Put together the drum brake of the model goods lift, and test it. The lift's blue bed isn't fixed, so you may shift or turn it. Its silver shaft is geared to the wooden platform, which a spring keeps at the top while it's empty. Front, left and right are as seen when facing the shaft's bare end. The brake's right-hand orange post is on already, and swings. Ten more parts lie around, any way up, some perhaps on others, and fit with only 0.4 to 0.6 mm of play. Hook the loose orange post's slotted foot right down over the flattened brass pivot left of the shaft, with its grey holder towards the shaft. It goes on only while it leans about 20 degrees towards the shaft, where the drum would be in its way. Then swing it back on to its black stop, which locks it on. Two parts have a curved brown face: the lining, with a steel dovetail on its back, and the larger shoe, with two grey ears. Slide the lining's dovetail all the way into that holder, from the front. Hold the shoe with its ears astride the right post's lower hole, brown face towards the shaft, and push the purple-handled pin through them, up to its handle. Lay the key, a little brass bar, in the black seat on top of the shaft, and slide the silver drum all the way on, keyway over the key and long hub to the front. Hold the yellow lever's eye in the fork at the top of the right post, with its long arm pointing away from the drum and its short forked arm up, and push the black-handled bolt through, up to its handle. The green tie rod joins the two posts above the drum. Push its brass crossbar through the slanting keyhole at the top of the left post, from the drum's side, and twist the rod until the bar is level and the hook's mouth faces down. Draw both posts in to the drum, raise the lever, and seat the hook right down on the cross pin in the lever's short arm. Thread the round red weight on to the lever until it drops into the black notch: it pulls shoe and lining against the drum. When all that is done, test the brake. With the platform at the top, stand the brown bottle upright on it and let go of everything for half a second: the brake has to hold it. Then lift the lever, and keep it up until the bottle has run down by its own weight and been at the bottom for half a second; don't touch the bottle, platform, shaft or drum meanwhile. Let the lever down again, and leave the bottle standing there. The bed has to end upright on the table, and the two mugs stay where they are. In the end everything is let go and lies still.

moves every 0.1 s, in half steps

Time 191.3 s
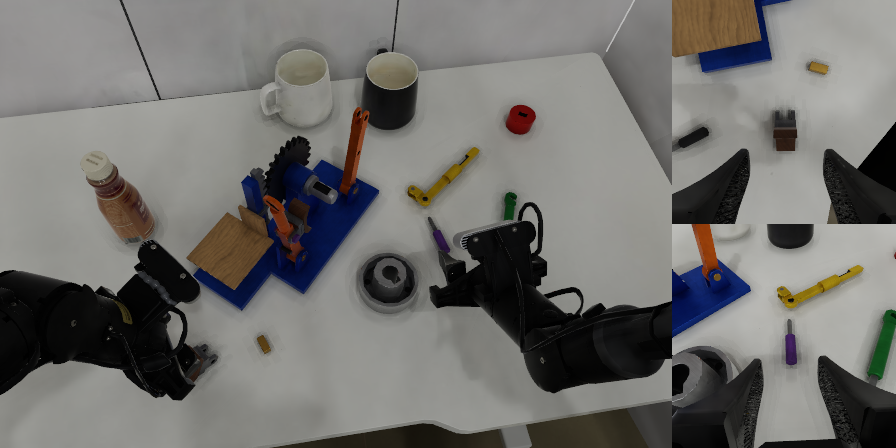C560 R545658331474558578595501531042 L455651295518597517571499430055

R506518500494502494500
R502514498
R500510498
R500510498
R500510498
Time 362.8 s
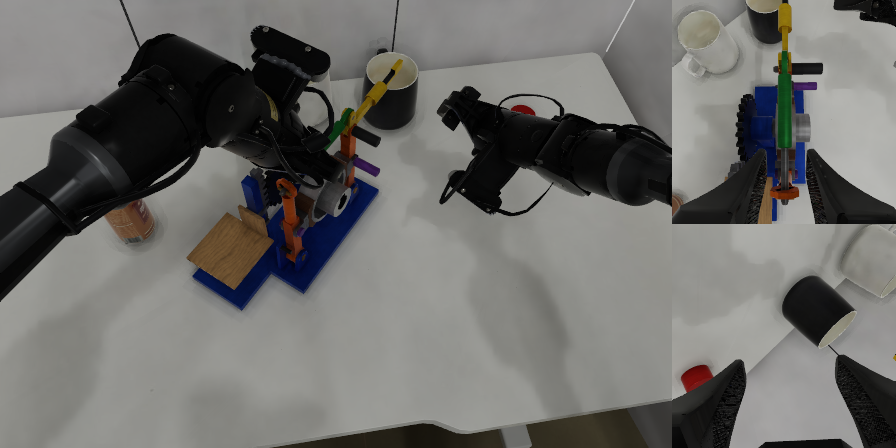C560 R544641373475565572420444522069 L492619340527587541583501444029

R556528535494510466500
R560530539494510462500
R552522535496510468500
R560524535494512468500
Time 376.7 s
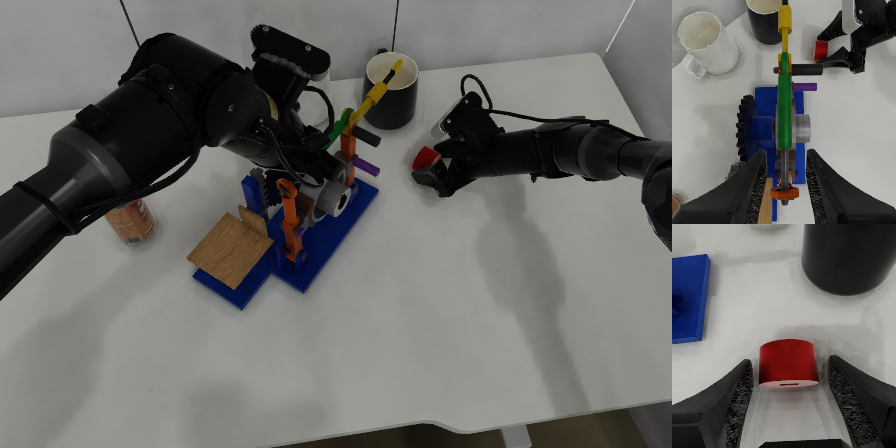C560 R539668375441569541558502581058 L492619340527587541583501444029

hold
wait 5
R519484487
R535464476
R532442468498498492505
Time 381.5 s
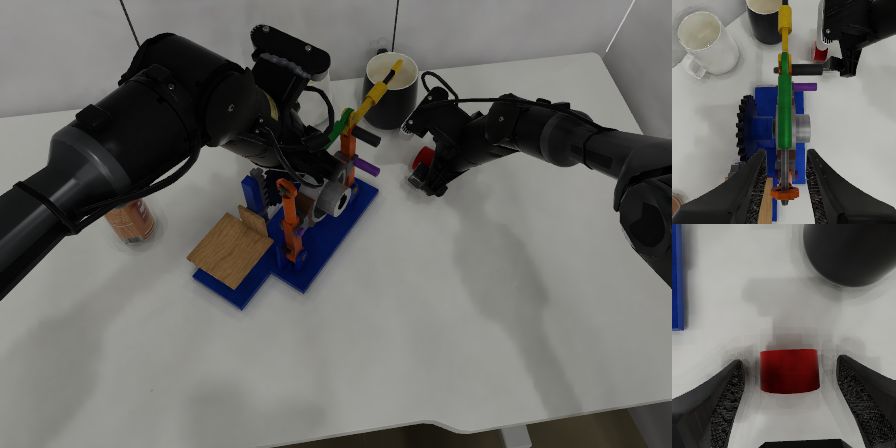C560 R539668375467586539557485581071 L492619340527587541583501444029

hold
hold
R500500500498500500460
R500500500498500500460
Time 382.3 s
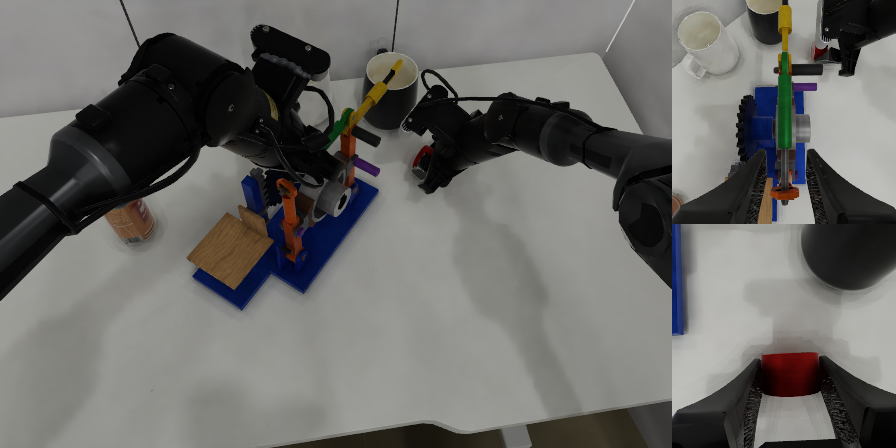C560 R538667376467586539558485580042 L492619340527587541583501444029

R502484496
R502468494498498498490
R502452496
R502436500
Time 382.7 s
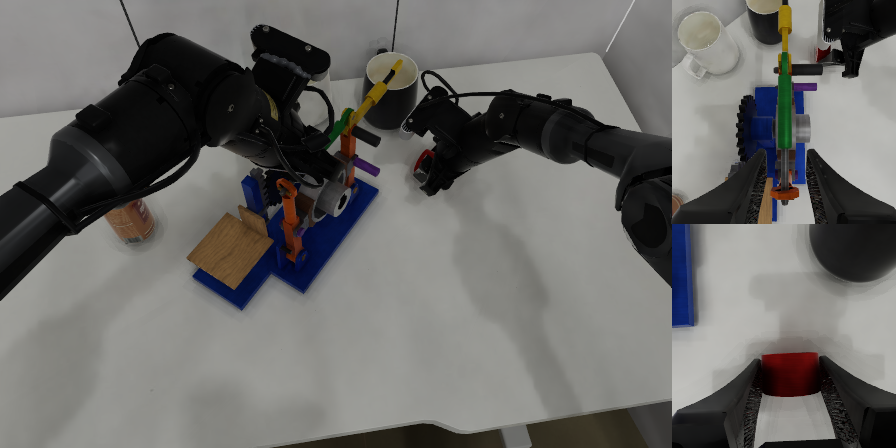C560 R539667373468588535557489581042 L492619340527587541583501444029

R502440508508500500490
R499448516512500501490
R499458518512500501490
R499466516510500501490
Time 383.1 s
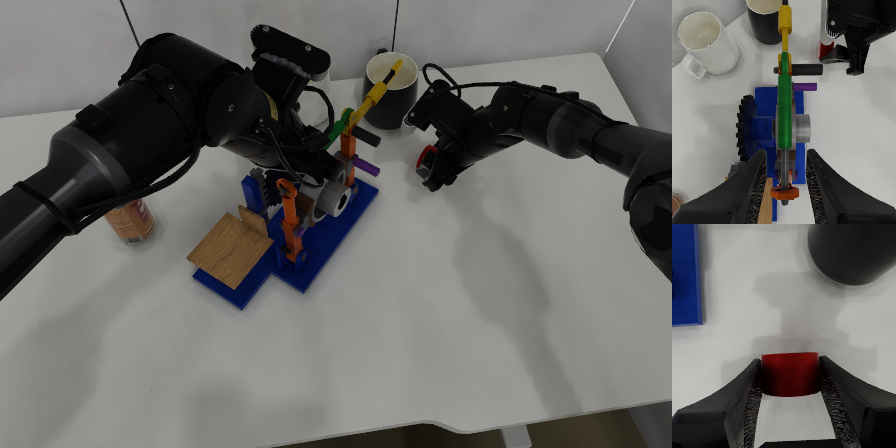C560 R539664373468588535556488582042 L492619340527587541583501444029

R499466516510502503490
R497466516510502503490
R497470514508502502490
R499478512506500500490
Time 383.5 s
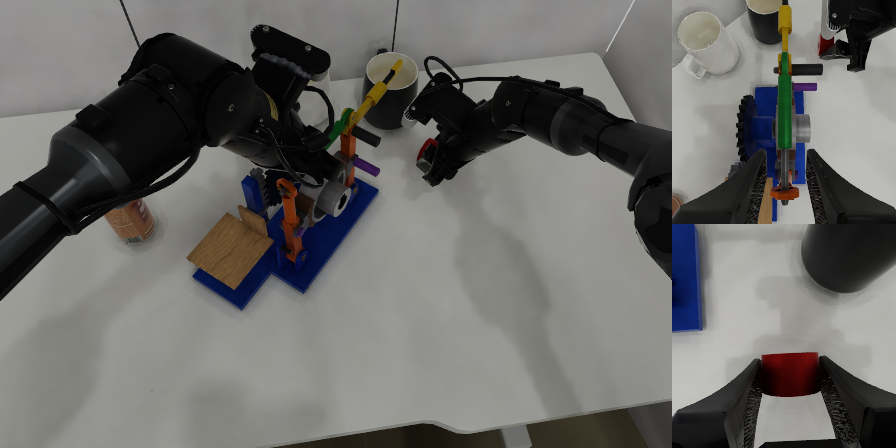C560 R539660374468587537557487581042 L492619340527587541583501444029

R500490508
hold
hold
hold
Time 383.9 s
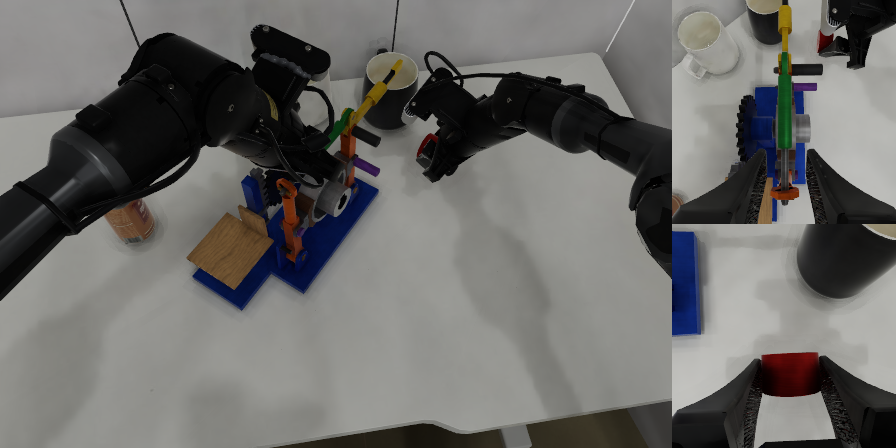C560 R539659375468587538557486581042 L492619340527587541583501444029

R510478493504516506490 L494478504508514502513
R521456487505532510490 L490456507516528507513
R527444487507542514490 L485442515524538509518
R527446491509546517490 L487436517526540509512
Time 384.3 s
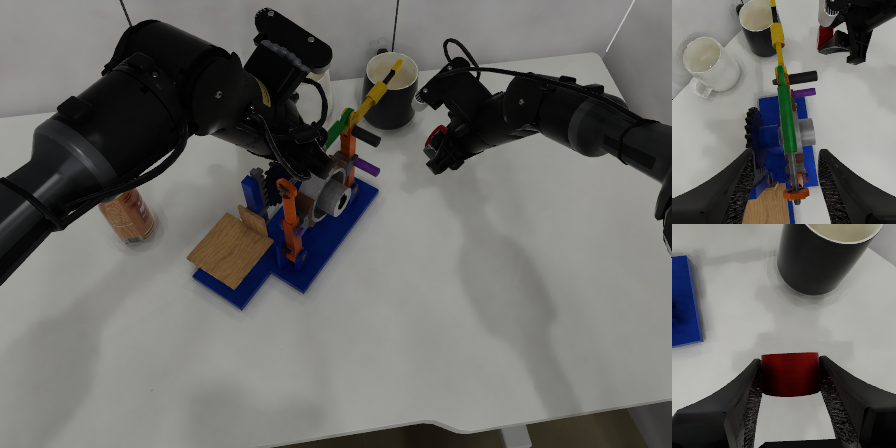C560 R542652374470584546570487570042 L491614342530585544574509433050

R524456497509544521490 L491442526525540511518
R520464499509544523490 L494450530525540511513
R518470505509544525490 L500460538525540513518
R515472511509544527490 L503474546523540515512
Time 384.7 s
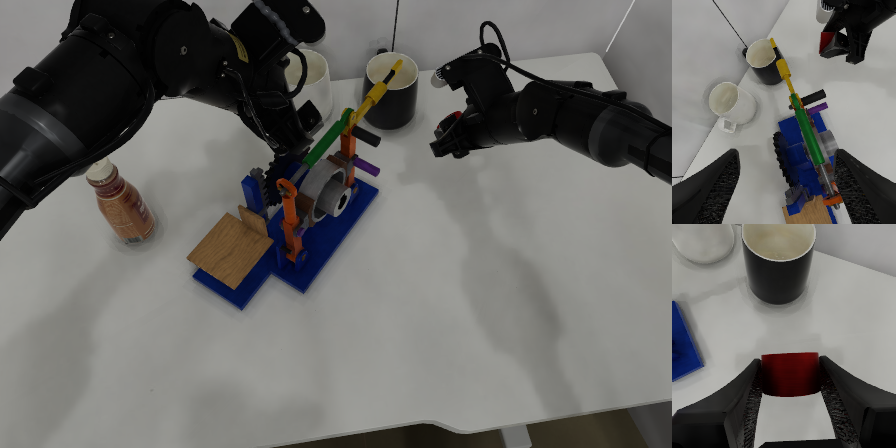C560 R545645374474578557587493550042 L490605349535579550556525421073

R513474515510540529490 L509488557523540517518
R509474519510538529490 L511498561523540517512
R505474520512536531490 L512510569523540519517
R503474522512536533490 L514516575523538519512
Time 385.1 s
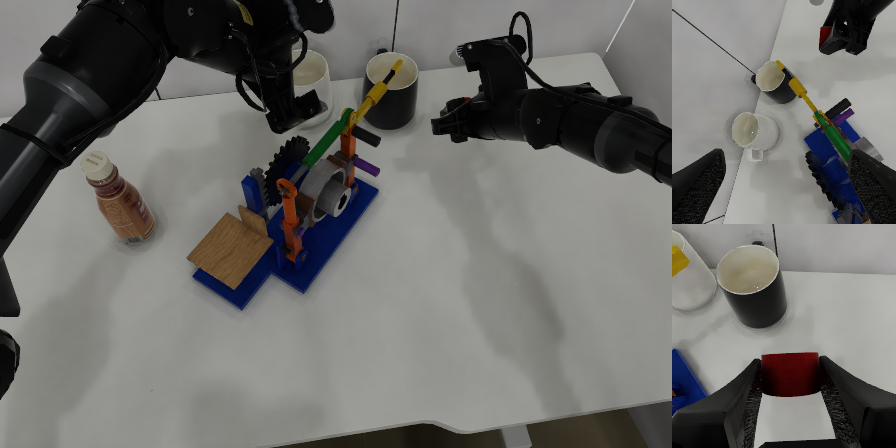C560 R547642376476571566595504531042 L492604358539576552537539415093

R501476522512532533490 L514528577523536519507
R497478524510530533490 L512538577521534517500
R497484518509522527490 L509534561515526513500
R493486518509518525490 L507538556515524511500
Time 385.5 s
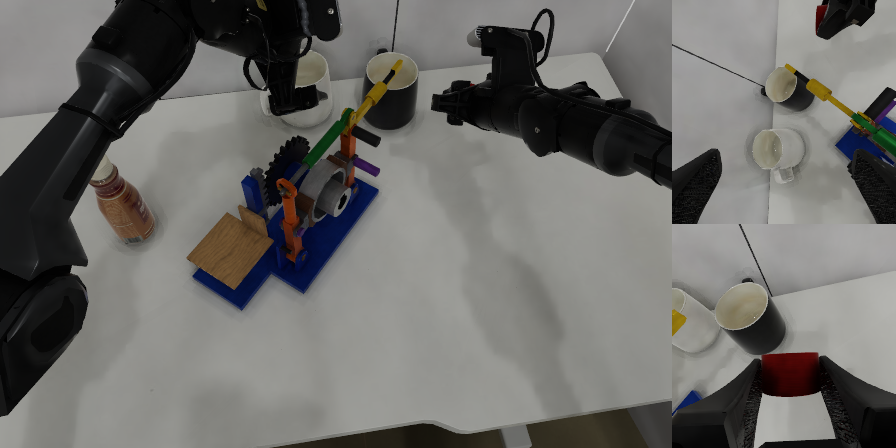C560 R547638379477563574597521513042 L495610372541574553514553416099

R491488518509516525490 L507544558515522513500
R491490518509516527490 L507548560515524513500
R489490523510518533490 L504534542510516507500
R484490527510520537490 L501518518504508502500
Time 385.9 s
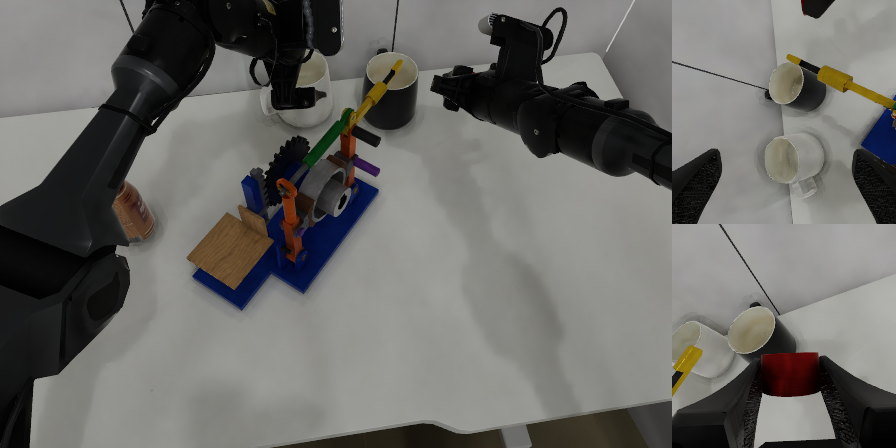C560 R546635382475556579594535505042 L496618381542573554501559419099

R482490529510522543490 L498502504
R480490529507522546490 L500492500
R476484531509518549490 L500492500
R474482533509516549490 L500494500
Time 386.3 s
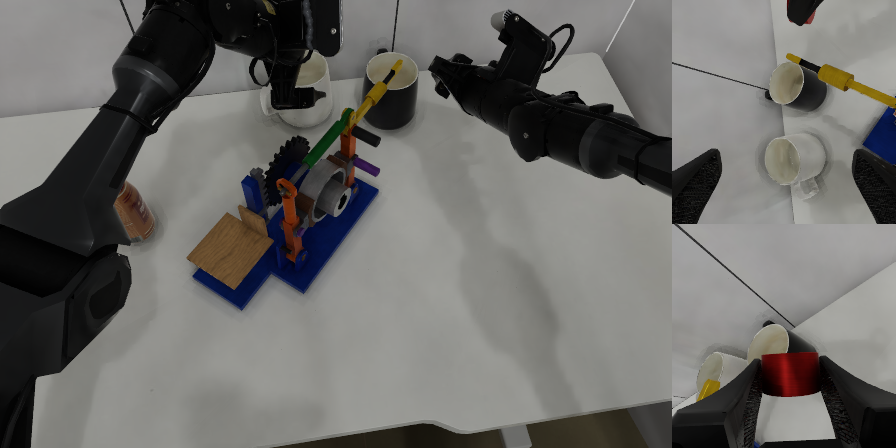C560 R543634386473547584582557494042 L497618381543573554500559420099

R470480532509512549490
R468480532509508549490
R466482530509506549490
R464484528507504548490
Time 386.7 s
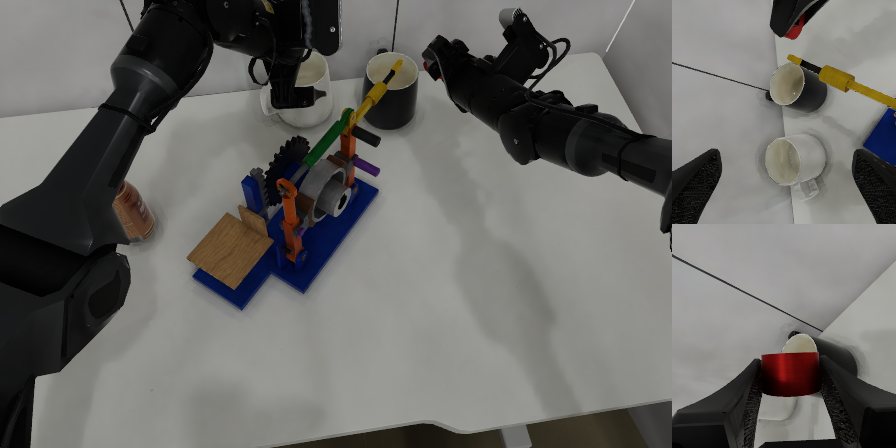C560 R538633391469537587563577490042 L496618381543573554501559419099

R463486524505502550490
R461486522505502550490
R459486520503498548490
R461488516504496544490
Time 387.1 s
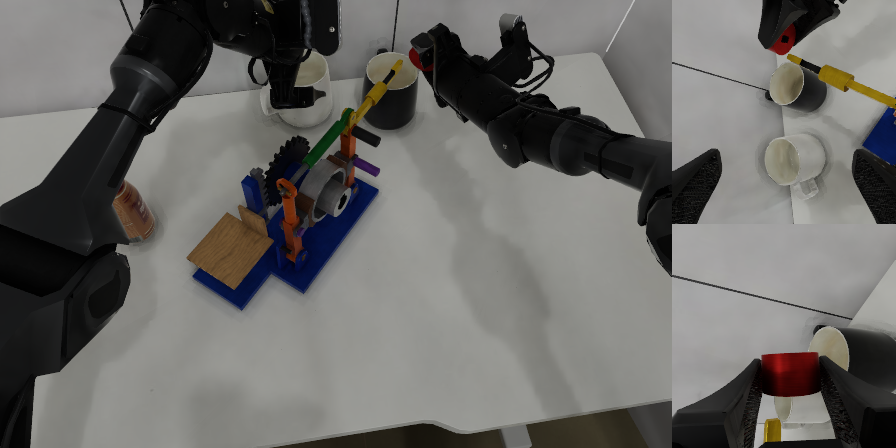C560 R533632394463528589540591488042 L496618381543573553501559419099

R465490512504496536490
R472492502505496522490
R476492495503496512490
R480494491504498508490
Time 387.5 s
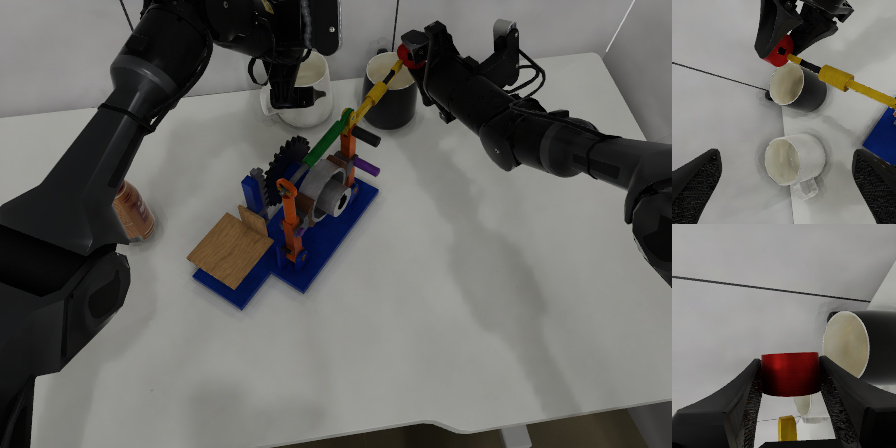C560 R529632394459523588529595488042 L496618381543573553501559419099

R483496489504498506490
R483496485504498506490
R489496489504498504490
R494494494
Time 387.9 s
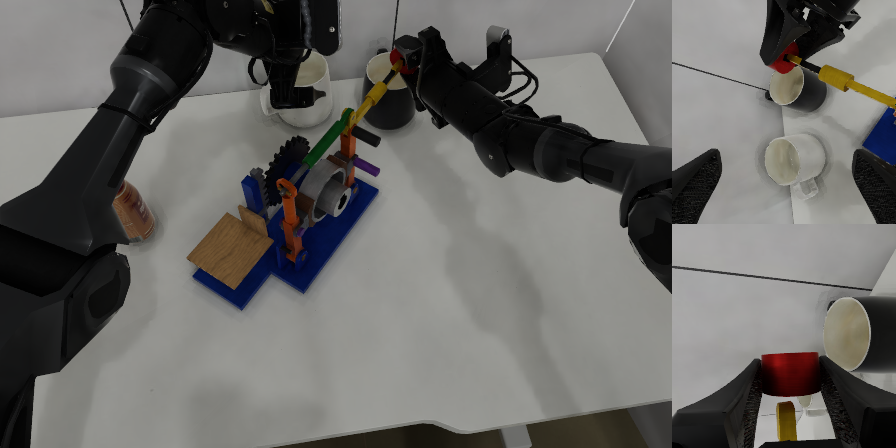C560 R526633393458523588526596488042 L496618381543573553501559419099

R496490496
R498490498
R498492498
R498492498
R498492498
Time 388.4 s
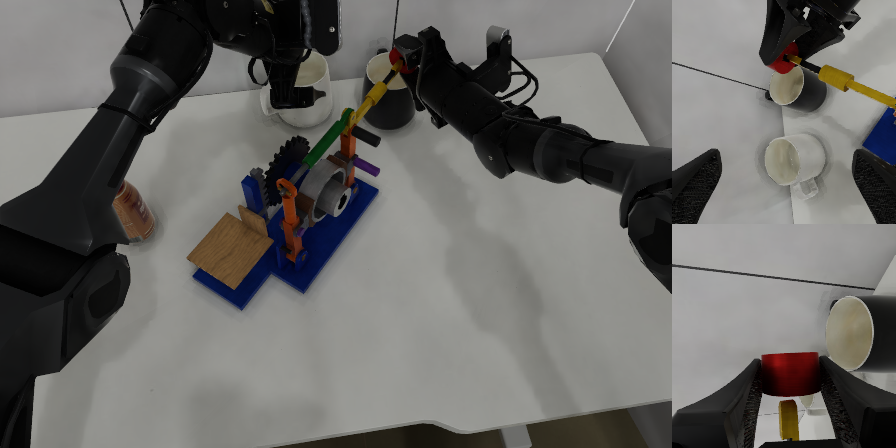C560 R526632393457521588526596489042 L496618381543573553501559419099

R500494498
hold
hold
hold
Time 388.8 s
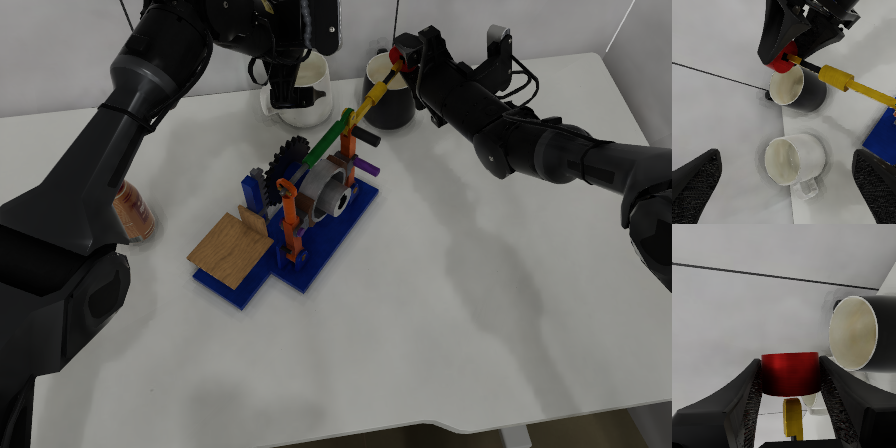C560 R526631393457520588526596490042 L496618381543573553501559419099

hold
R500500500502502504490
R502500500506502508490
R502500500507502510490
R502502500507500510490
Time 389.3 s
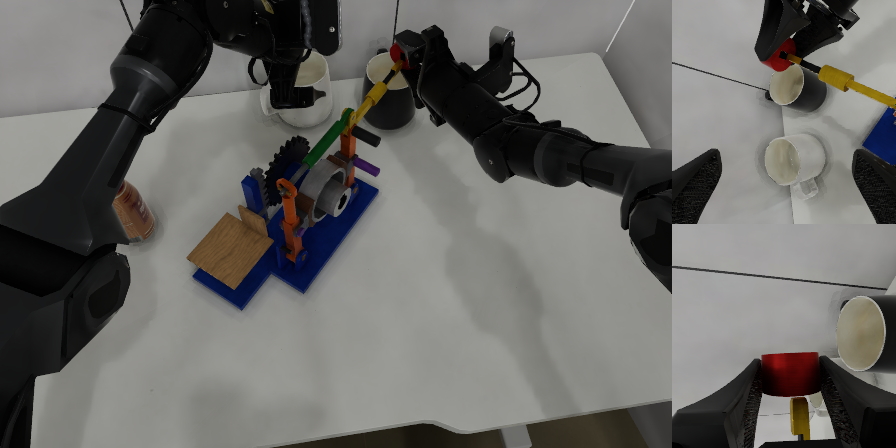C560 R526630392457515589522597494042 L496618381543573553501559419099

R502508500505500510490
R502514500503502510490
R502516500502502508490
R504516500
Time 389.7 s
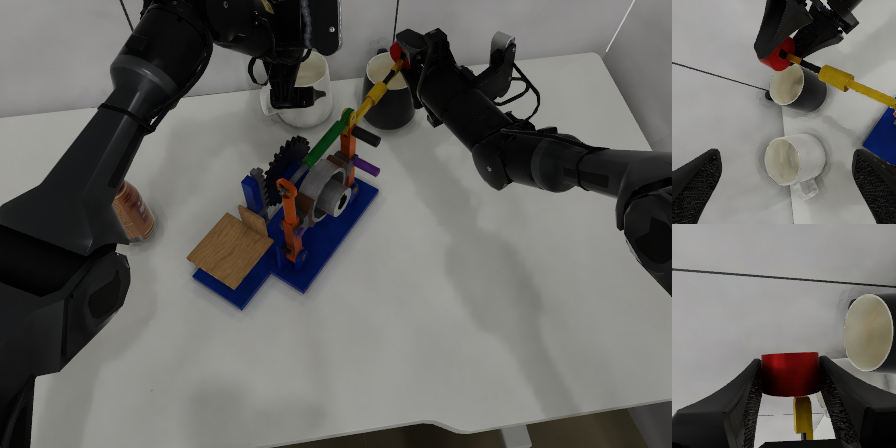C560 R526629392457510590517599497042 L496618381543573553501559419099

R502514502
R502514502
R502514502
R502512502
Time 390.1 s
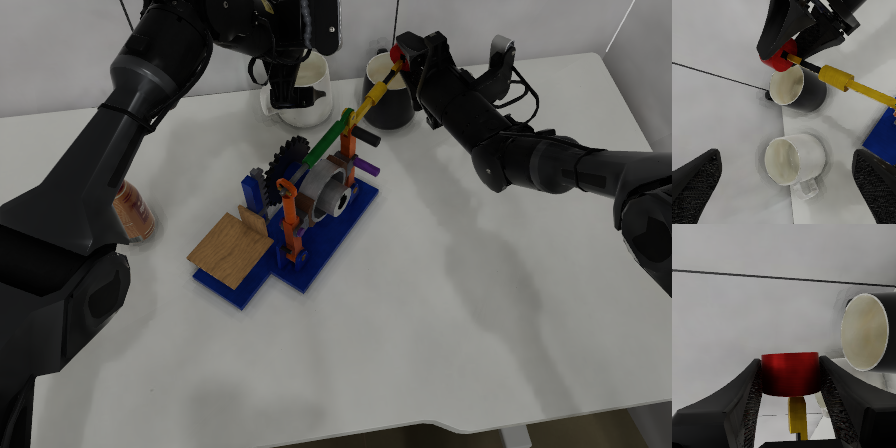C560 R526630392457510590517599497042 L496618381543573553501559419099

R500506502
hold
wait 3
R498498496
R494498492
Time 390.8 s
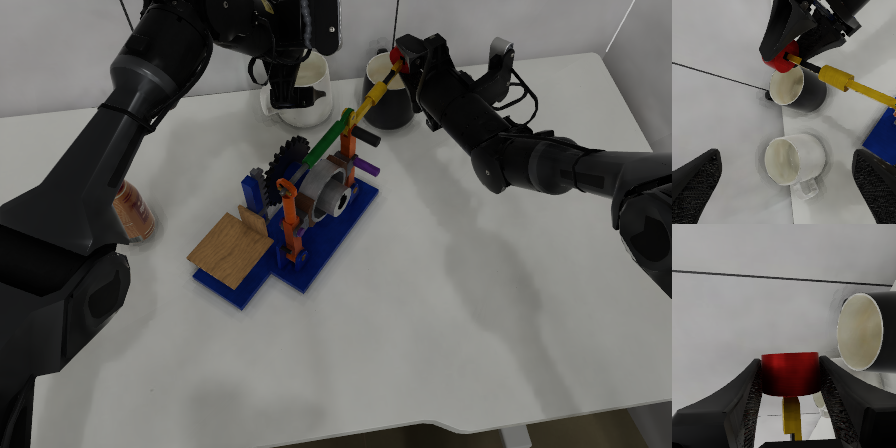C560 R526631392457511590517599496042 L496618381543573553501559419099

R496498494
R496498494
R496498496
R498498496
R498496496
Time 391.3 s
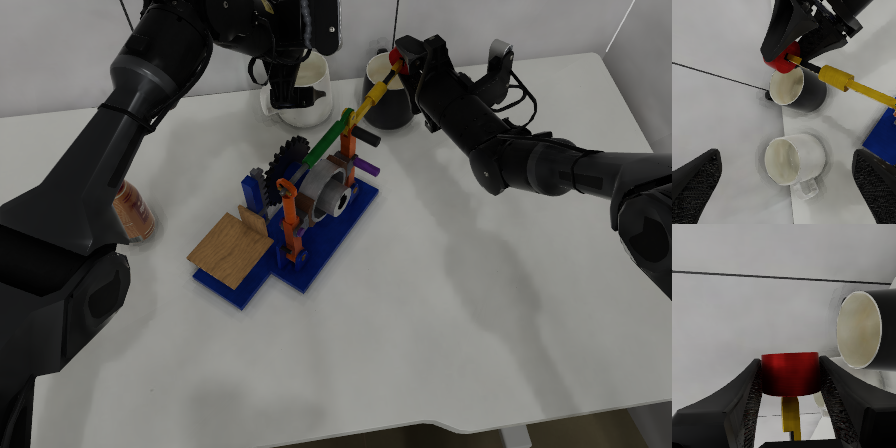C560 R526632392457511590516599496042 L496618381543573553501559419099

R498496496
R498496498
R500494498
R500496500
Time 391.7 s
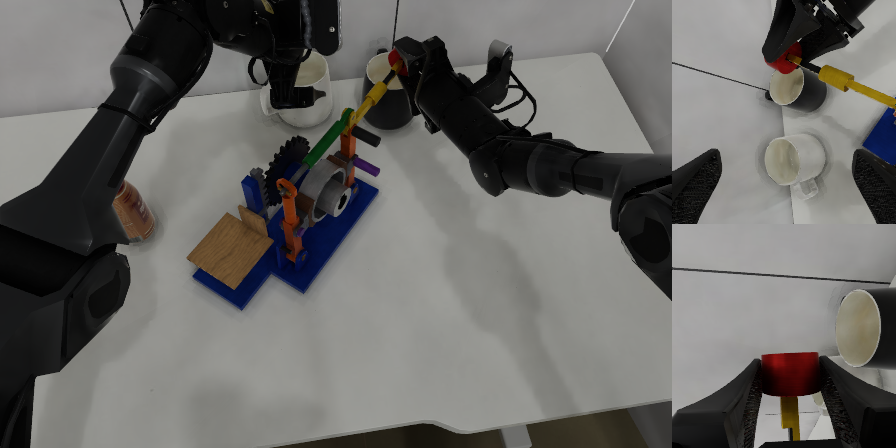C560 R525632391457511590517599496042 L496618381543573553501559419099

hold
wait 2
R498498498
hold
R498498496
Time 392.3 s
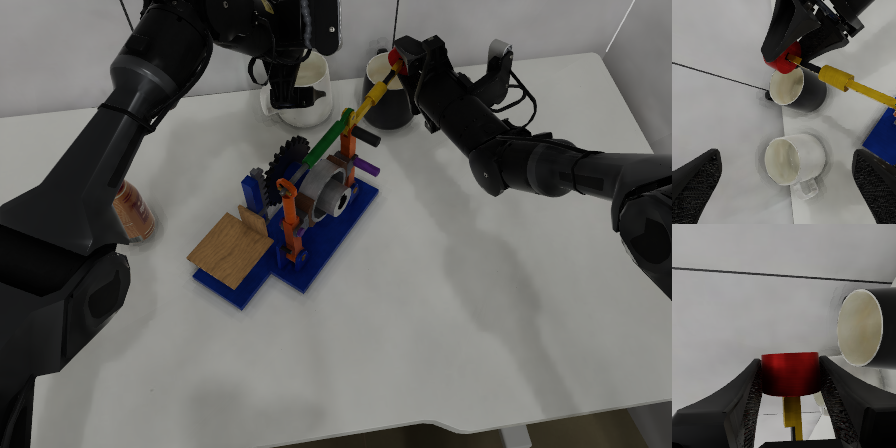C560 R525631391457510590516599496042 L496618381543573553501559419099

R496500496
R496502496
R496502494
R496502494
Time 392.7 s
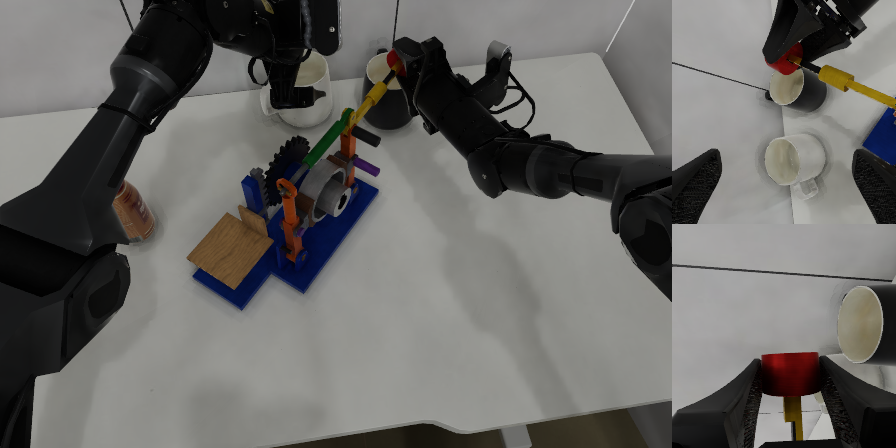C560 R525631391457510590516599496042 L496618381543573553501559419099

R496500496
hold
hold
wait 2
R496502492
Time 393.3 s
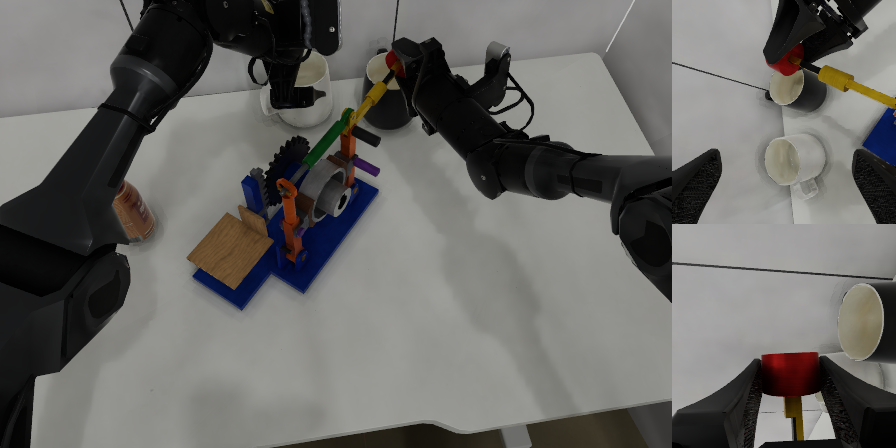C560 R524631390457510590516599496042 L496618381543573553501559419099

R493502486
R487504481
R487502481
R487502481
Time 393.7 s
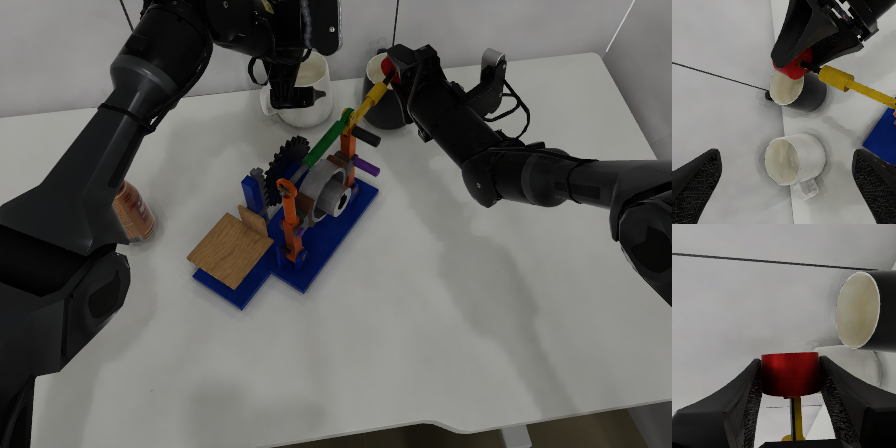C560 R522631387457511590517599496042 L496618381543573553501559419099

R487502481
R487502481
R489504481
R489502481
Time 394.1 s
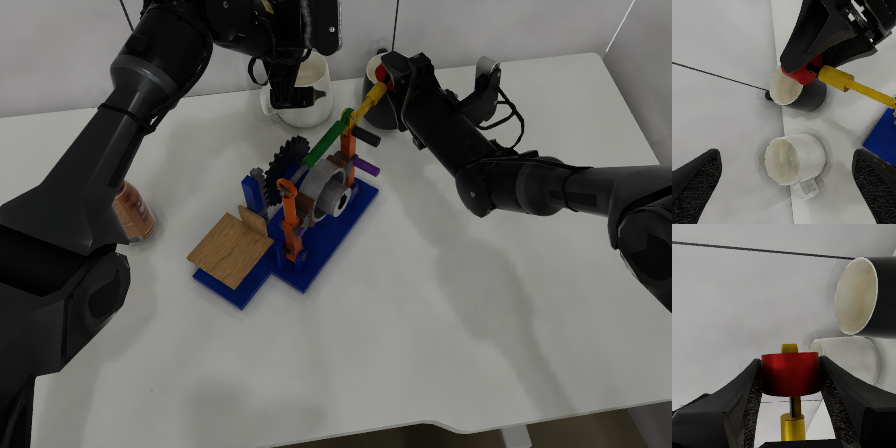C560 R520632384457510590517599496042 L496618381543573553501559419099

R489504481
R491502487
R493504488
R493504488
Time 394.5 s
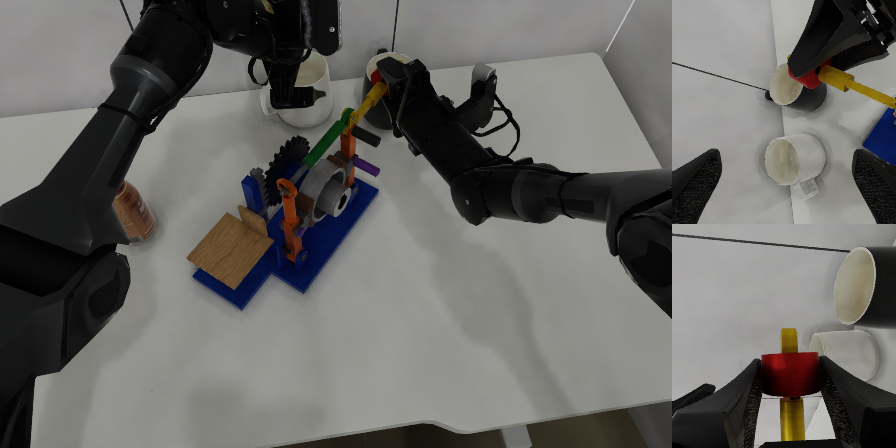C560 R519632382457510590516599497042 L496618381543573553501559419099

R495504490
R496508496
R502512500
R502510500
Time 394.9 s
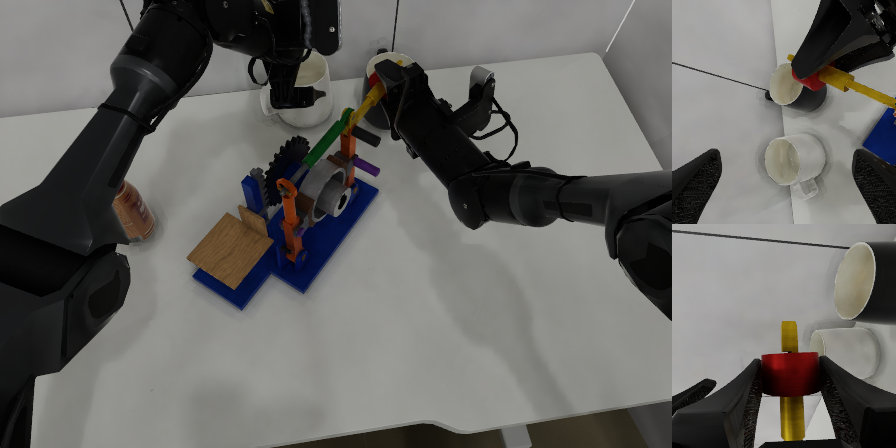C560 R518632381457510590516599497042 L496618381543573553501559419099

R502512500
R502514500
R502512502
R502512502
R502512502
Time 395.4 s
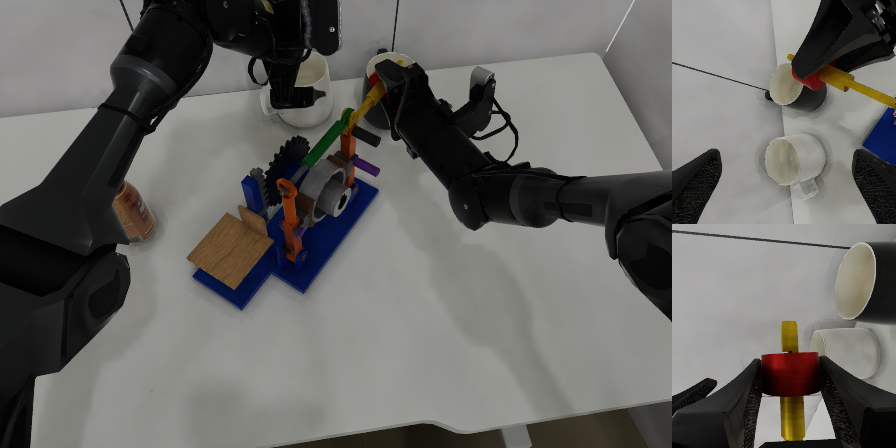C560 R518632381457509590516599497042 L496618381543573553501559419099

R500512500
R500510500
R498506500
hold
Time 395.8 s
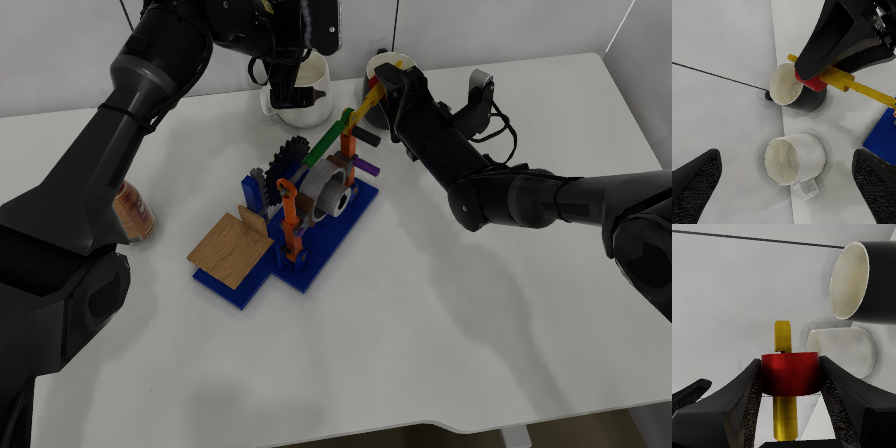C560 R518633381457510590516599497042 L496618381543573553501559419099

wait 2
R500500500500500500518
R500500500500500500518
R500500500500500500515
R500506500
